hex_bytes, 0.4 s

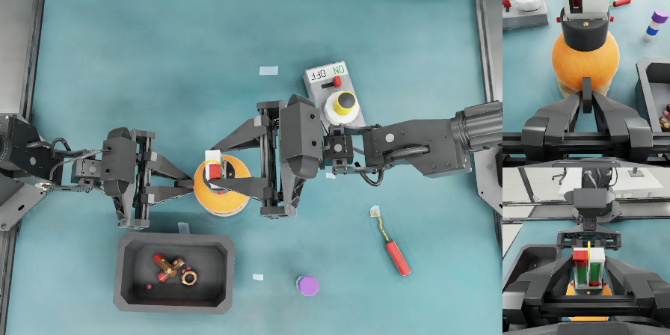R -31 586 125, -96 28 -5, -4 4 100, 37. L -97 715 119, 88 48 -2, 0 -4 -100, 10. Camera 781, 2 98 20, 100 -2 0

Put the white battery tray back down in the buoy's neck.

7827FE824800800800FFF800800800800800800FFF
